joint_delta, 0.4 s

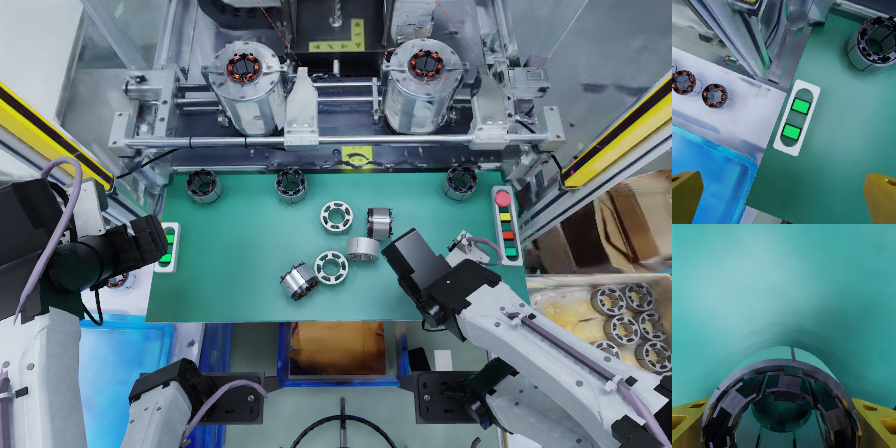R joints 34 71 28 -42 20 73, 176 -174 237, 26 -22 -94, -64 -77 0, 60. L joints 24 55 48 -54 3 4, 219 323 375, 46 16 -87, 34 -94 1, 85. Camera 45 -3 944, 34 1 -94, -1 -100 -1

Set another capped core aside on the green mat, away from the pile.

R500500500501500500525 L500500500500500500501
